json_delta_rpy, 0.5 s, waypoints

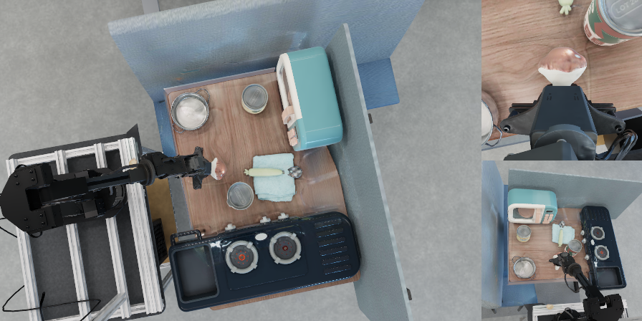R 256 22 50, 22 -3 -98, -20 -98 -1, 12. Camera 344 -18 964, 1 5 -100, 99 -16 0

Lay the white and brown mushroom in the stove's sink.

{"arm": {"position": {"x": -17.2, "y": -19.3, "z": 12.8}, "rotation": {"roll": -0.2, "pitch": 2.1, "yaw": -24.8}, "grip": 0.10}}
